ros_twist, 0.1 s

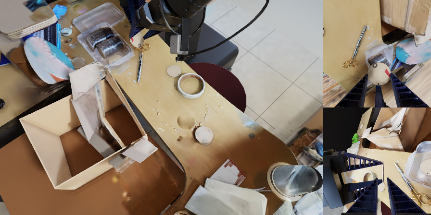R 371 185 144, 47 67 -57, 28 -73 -63, 21. L 384 212 132, 42 -46 -79, 84 -14 53, 48. Camera 626 575 549, -30 -34 -89, -75 67 0

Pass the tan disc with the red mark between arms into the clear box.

right_twist: {linear: {x: 0.014, y: 0.019, z: -0.020}, angular: {x: 0.04, y: 0.01, z: 0.00}}
right_gripper: {position: 0.012}
left_twist: {linear: {x: 0.000, y: 0.000, z: 0.000}, angular: {x: 0.00, y: 0.00, z: 0.00}}
left_gripper: {position: 0.044}
